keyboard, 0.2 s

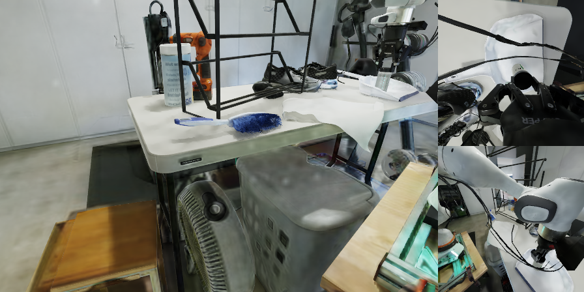R 691 150 1033, 2 100 -2, 45 -2 -89, 49. Camera 253, -1 43 90, 100 1 0

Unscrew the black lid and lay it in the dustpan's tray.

> r9 x40
